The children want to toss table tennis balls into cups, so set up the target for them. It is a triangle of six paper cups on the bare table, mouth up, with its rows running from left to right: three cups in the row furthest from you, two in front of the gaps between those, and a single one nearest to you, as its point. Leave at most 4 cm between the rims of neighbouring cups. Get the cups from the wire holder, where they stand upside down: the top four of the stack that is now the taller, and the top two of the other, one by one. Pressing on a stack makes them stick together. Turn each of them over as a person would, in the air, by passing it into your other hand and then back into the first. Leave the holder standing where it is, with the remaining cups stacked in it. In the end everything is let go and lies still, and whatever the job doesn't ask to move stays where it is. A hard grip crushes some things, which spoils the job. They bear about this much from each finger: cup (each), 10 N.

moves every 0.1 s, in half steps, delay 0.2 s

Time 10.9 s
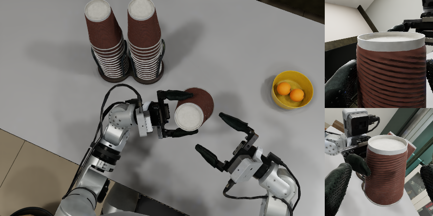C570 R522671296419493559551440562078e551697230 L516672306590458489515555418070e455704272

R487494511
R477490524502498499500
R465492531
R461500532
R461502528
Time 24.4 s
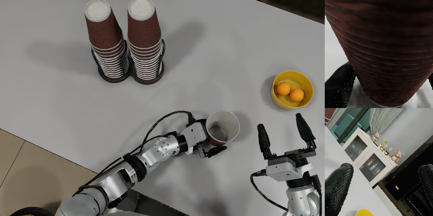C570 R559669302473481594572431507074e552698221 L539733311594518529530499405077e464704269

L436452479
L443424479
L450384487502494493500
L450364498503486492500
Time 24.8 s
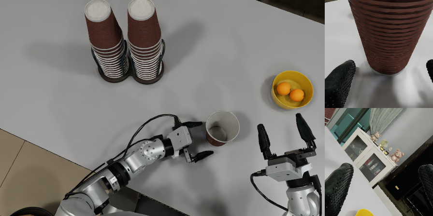C570 R559669302473481594572431507074e552698221 L529729307594520529529500404078e453706265

L445360523508462488500
L437368541513442484500
L427380560517426483500
L421382567519422482500
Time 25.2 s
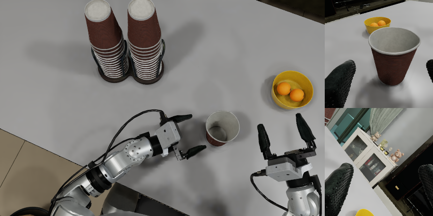C570 R559669302473481594572431507074e552698221 L519704311585511551551503414078e446707262

L410394584518422487500
L402404597517424489500
L397412610517428489500
L392422614515432490500
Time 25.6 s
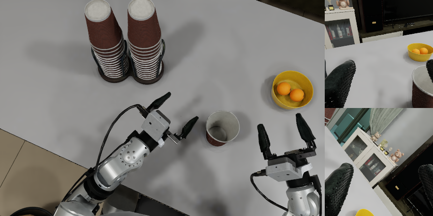C570 R559669302473481594572431507074e552698221 L508687323561498579579504439078e451707263

L391428617513434491500
L392434614511436489500
L415452586506450493500
L436470561504462494500
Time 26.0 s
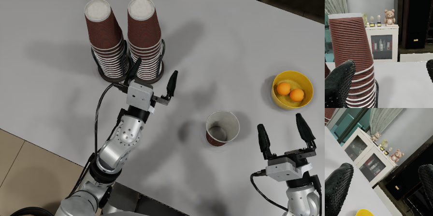C570 R559669302473481594572431507074e552698221 L492672343527486595596502473078e458704271

L465488531501480497500
L480496514502490499500
L491498504
L492496501
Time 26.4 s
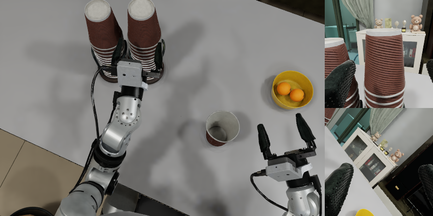C570 R559669302473481594572431507074e552698221 L485669350513485598599500487078e461701276

L492498501
L494498500
L494498502
L496498501
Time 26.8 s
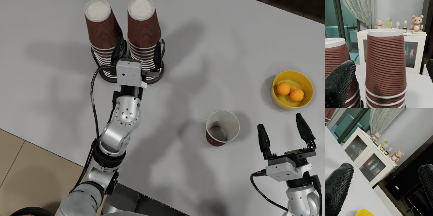C570 R559669302473481594572431507074e552698221 L484669350512484598599500487078e461701276

hold
hold
hold
hold
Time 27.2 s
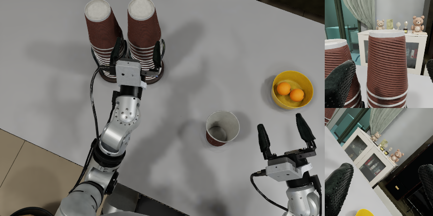C570 R559669302473481594572431507074e552698221 L484668351512484598599500488078e461700277

L502506527
L506514554
L508512572
L508506572
L507502562
L505502552
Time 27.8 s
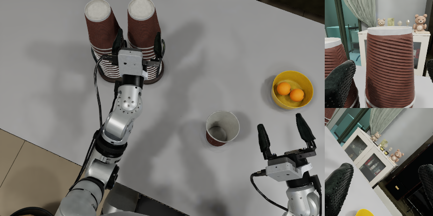C570 R559669302473481594572431507074e552698221 L485670361511484598599500489078e461697280

L504500539
L506494532
L505494518
L503492507
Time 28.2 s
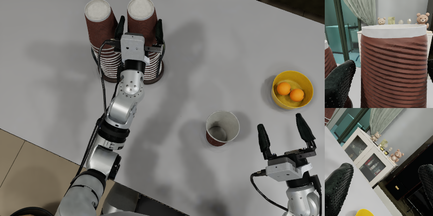C570 R559669302473481594572431507074e552698221 L485672369511485598599500489078e463693284

L503490501
L503488501
L504488499
L504488499
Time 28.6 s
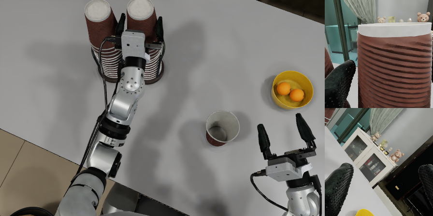C570 R559669302473481594572431507074e552698221 L485672370511486598599500489078e463692285

L504488499
L502492499
L502494499
hold
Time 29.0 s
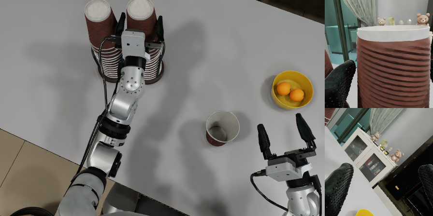C570 R559669302473481594572431507074e552698221 L486671370511484598599500489078e463692285

hold
hold
hold
L500500500500500500495
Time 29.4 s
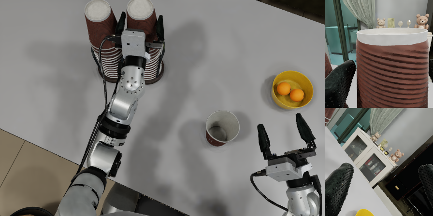C570 R559669302473481594572431507074e552698221 L486671369511484598599500489078e463692285

L500500500500500500495
L500500500500500500495
L500500500500500500495
L500500500500500500495
hold
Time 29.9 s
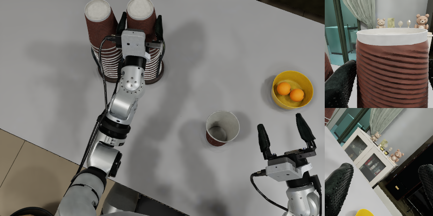C570 R559669302473481594572431507074e552698221 L486671369511484598599500489071e463692285

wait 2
L500500500500500500508
hold
L500478500
L500458500
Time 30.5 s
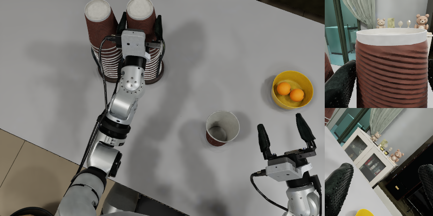C570 R559669302473481594572431507074e552698221 L486671369511484598599500489071e463691286

L500416500
L498390501
L499382496
L498394494496502500500
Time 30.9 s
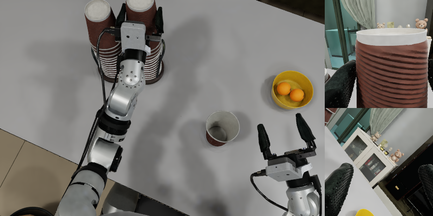C570 R559669302473481594572431507074e552698221 L486656370512482598599501488071e464686289

L503440458501516502500
L508476426508528505500
R496500500 L519502383517544506500
R493500498500496500500 L525502360526554507500
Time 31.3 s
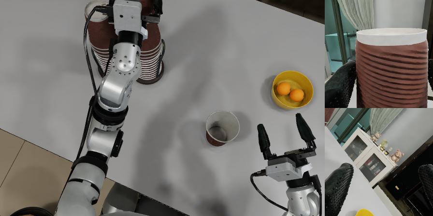C570 R559669302473481594572431507074e552698221 L486642364518480596598502483071e463680292

R469500497496484501500 L542524359531564509500
R447502495493472503500 L553538370536570510500
R422500492491458504500 L568554386540576508500
R407500491488452502500 L574558392541578508500
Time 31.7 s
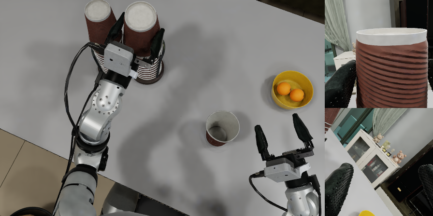C570 R553670301463483591571432516074e552698221 L493648340554467577584515448071e452694282

R399500489486448503500 L572564397543578507500
R399502487486448503500 L567572401544576509500
R401502487485448506500 L564580405542576509500
R401504489485448506500 L562586405540574508500
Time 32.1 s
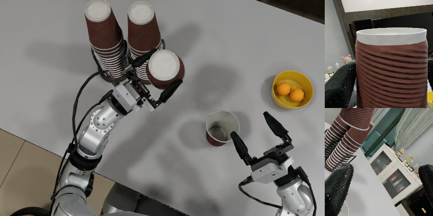C570 R538670299441488580565434539074e553697223 L505658323581457539555533423071e447701273

R407502497487456505500 L550576423531560507500
R413502503489464504500 L540562437526548505500
R425498516493478503500 L521538466514528503500
R435496525496490501500 L507522484504512500500
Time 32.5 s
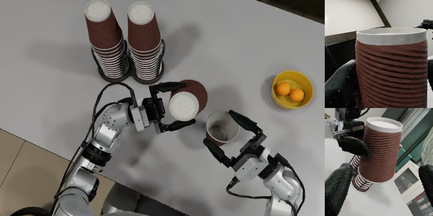C570 R523669299422492562553438559074e553696229 L515670308591459495520553418071e449702273

R449494530 L495508498
R460496528 L494502502
R472496522 L494502502494500496500
R479498517 L493502505494500496500
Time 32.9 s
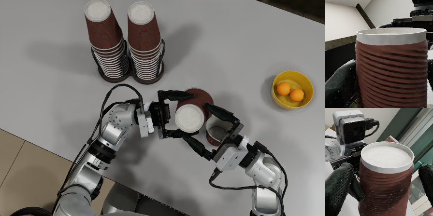C570 R512668303419492558550440562074e552695235 L517672306591460488514557419071e451702274

R489498511 L493502505494500496500
R494498507 L495500504
R498498505 L497500503
R497496503
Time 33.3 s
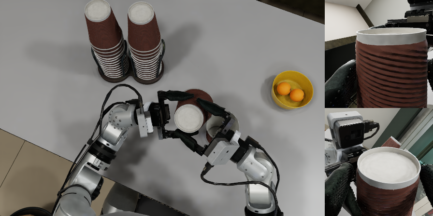C570 R510668304419492558550440563074e551695237 L517673306591459489514555418071e451702274

R499496503
R499496503
R499496503
hold
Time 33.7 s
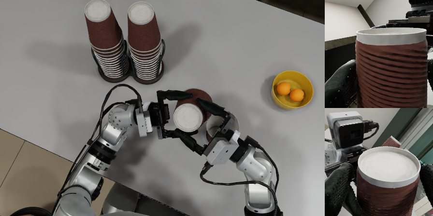C570 R510668304419492558550440563074e551695237 L516673306590459489515554417071e451702273

hold
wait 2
R500500500500500500495
R500500500500500500495
R500500500500500500495
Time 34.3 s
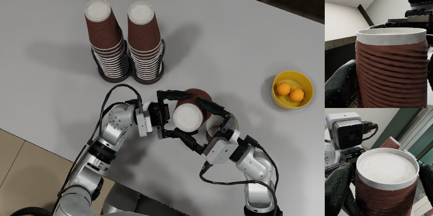C570 R510668304419492558550440562073e551695237 L516673306590459489515554417071e451702273

R500500500500500500495
R500500500500500500495
R500500500500500500495
hold
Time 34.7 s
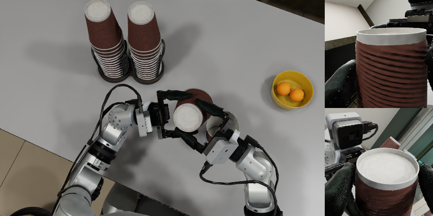C570 R510668304419492558550440562066e551695237 L516673306590458489515554417071e451702273

hold
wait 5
L494500500501500502514
L489502500501500502507
L466508500500500500505
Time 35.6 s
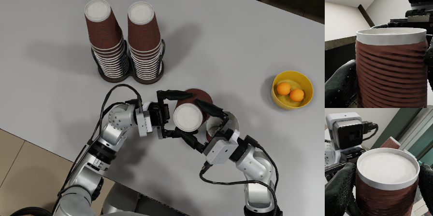C570 R510668304419492558550440562065e551695237 L516673306590459489515554417073e451702273

L444514500
R503502501509500490500 L432514502497500503500
R503506501517500483500 L434510502492502507500
R503512501536502460500 L456500504477504518500
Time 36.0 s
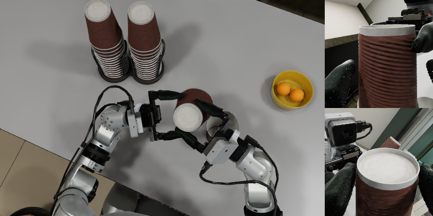C570 R510668304419492558550439562065e551695238 L509676306591460490514553417077e446702271

R503518501551504444500 L475494507463506527500
R504520500565504430500 L492490507455508534500
R504522500570504426500 L495490508452510536500
R505524502571504423500 L497492508450508536500
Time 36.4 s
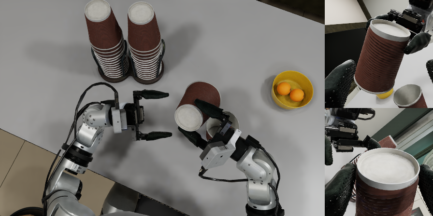C570 R511670305419499559530414540065e552694238 L503676307596472492504540409077e437699271

R505524502573504423500 L497490510450508538500
R510522503573504423500 L503490507449508539500
R510522503571504423500 L505490509449508539500
R510524503571506423500 L509494507447506540500
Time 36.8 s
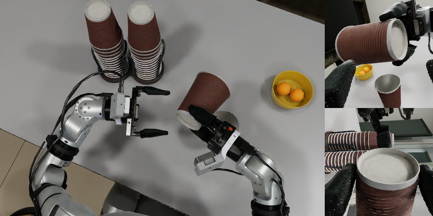C570 R511673305423508563488401497065e552693239 L503674308599492491492513401077e432690277

R510522503571506423500 L510498509447506542500
R510520503571506423500 L511500511447506542500
R514522503569508424500 L509502512447504542500
R512520504559506437500 L518504508455502534500
